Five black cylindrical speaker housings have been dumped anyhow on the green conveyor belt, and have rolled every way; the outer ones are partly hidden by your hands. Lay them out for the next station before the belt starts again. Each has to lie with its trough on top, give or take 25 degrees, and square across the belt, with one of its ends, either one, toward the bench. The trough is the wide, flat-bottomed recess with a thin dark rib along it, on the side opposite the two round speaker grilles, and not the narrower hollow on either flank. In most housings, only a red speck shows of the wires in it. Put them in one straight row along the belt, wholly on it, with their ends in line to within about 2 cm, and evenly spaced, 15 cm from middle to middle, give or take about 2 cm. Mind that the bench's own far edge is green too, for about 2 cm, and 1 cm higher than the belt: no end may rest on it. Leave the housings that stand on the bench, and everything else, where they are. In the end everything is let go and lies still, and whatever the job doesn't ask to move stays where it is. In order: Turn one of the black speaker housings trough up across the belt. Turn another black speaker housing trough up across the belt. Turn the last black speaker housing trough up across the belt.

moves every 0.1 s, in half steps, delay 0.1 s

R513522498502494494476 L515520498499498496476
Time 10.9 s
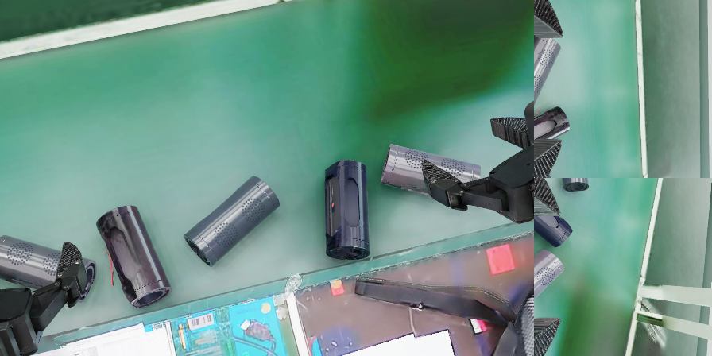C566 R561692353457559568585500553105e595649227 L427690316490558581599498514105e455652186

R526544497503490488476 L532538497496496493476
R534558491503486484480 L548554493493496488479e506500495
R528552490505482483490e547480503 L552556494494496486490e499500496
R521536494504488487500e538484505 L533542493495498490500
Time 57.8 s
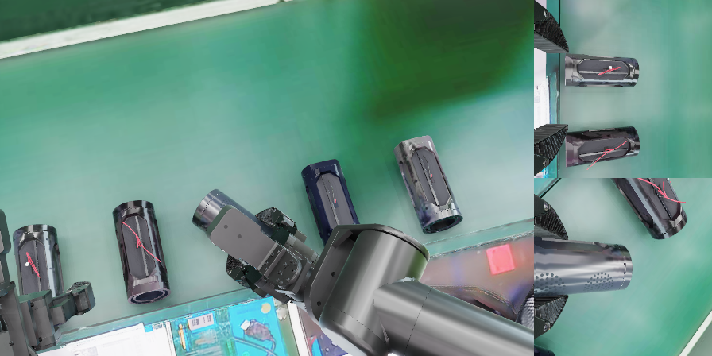C566 R494733335465578552559475577061e579645262 L431705303489590543597500525080e403626206

R507496512475504522490
R509498511475504520490
R507498511475502520490
R509498511475502522490
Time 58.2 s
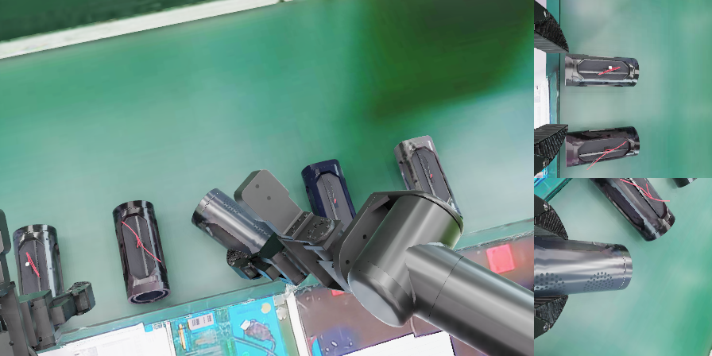C566 R493733334452580536561501579061e582643265 L431705303489590543597500525080e403626206

R509502513473502521490
R509506511473502519490
R507508512478504517490
R503512509483504514490
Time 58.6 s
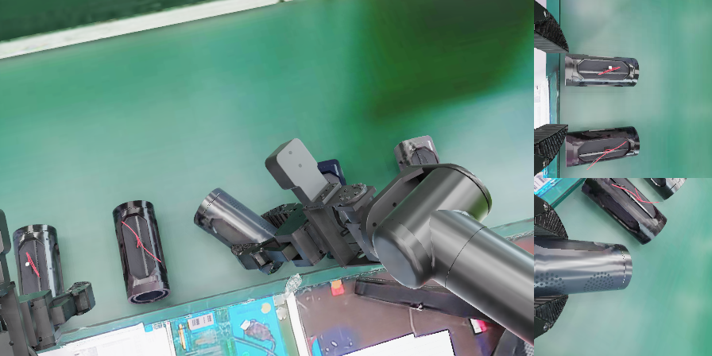C566 R494733335440577520559526576061e582641269 L431705303489590543597500525080e403626206

R503510505489502509490
R503504505
R498498506
R497498503
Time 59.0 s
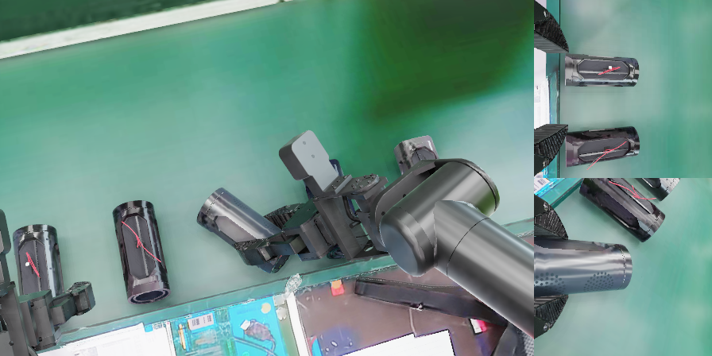C566 R495735335436575516558534574061e580640270 L431705303489590543597500525080e403626206

hold
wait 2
R493504502495500503490
R489508503492500506490
R488510505491502508506
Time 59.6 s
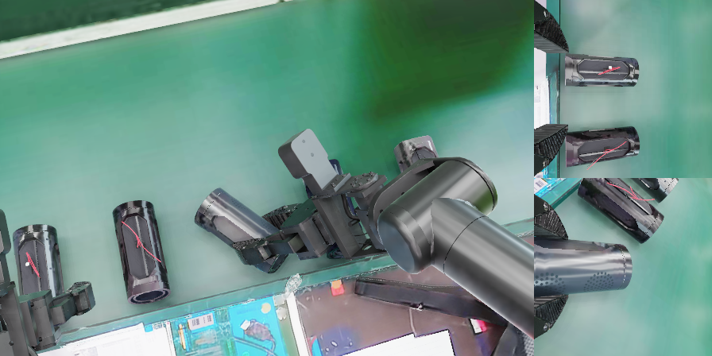C566 R494735336435574514558537573061e578640271 L431705303489590543597500525080e403626206

R491512502492502506500
R496512501495500503514
R499510502
R503510497499500498518
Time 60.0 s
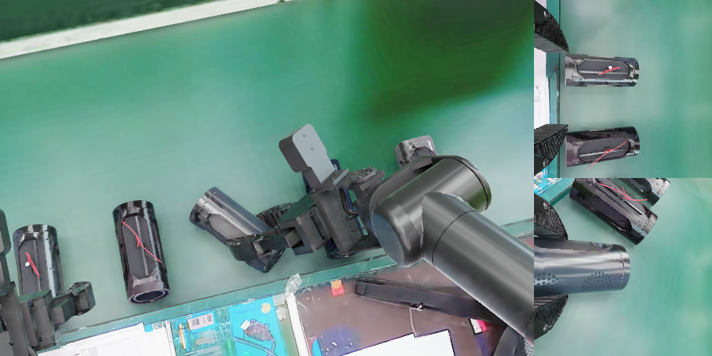C566 R491736337431572511556543571066e574639273 L431705303489590543597500525080e403626206

R506508493499500498512
R504504495499500498507
R505504497
R506504495506500493500
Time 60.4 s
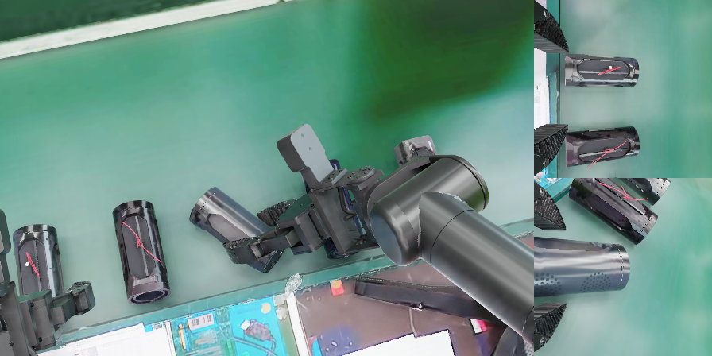C566 R491737337431572511556543571081e574639273 L431705303489590543597500525080e403626206

R504504495514500489500
R503506488520498481514
R507510490526498474514e527508481
R501506488528498475517e522508482
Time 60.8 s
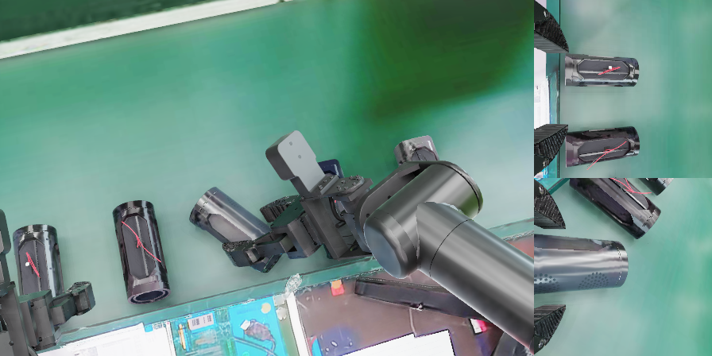C566 R492736338439577522561527575088e577641270 L431705303489590543597500525080e403626206

R504508487528498475510
R504508487528498475505
R503510488528498475500
R500510487528498475500
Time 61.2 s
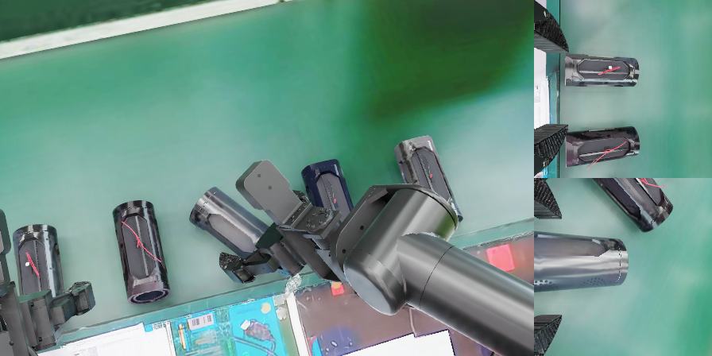C566 R492736338454579540563498577101e578643267 L431705303489590543597500525080e403626206

R498510485528498475500
R500510485528498477500
R500510487528498475500
R501510488521498479480
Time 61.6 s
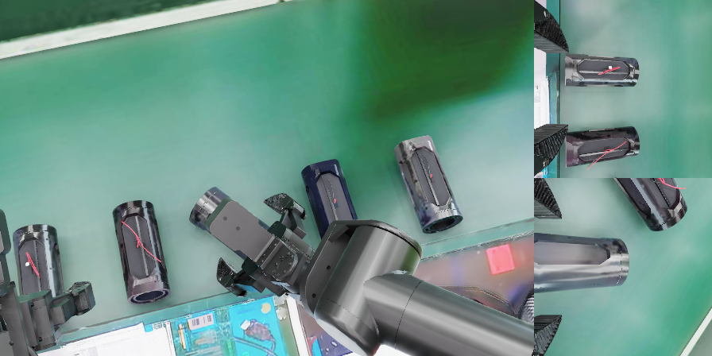C566 R493736339468575558560470574101e575645263 L431705303489590543597500525080e403626206

R500510487513498485480
R506510493507500492460
R505510491501500496460
R506508495501500498466
